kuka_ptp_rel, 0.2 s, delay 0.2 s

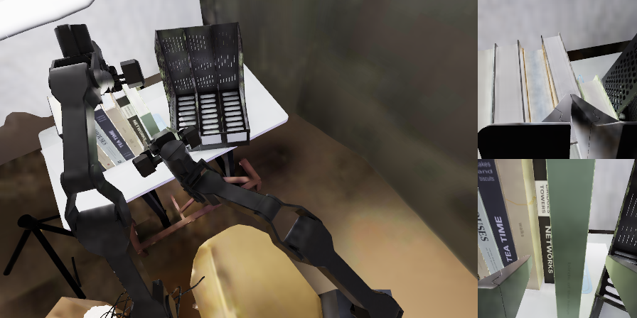R joints 55 143 112 21 17 4, 444 297 145, 78 60 -18, 61 -79 -1, 69. L joints 15 118 126 -52 -2 -3, 529 401 272, 69 23 -69, 32 -95 0, 0. Camera 1 49 798, 49 3 -87, 1 -100 -2

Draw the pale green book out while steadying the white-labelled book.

R: PTP_REL {A1 -0.18, A2 2.65, A3 5.17, A4 -2.63, A5 0.29, A6 -0.38}
R: GRIP(28.6)
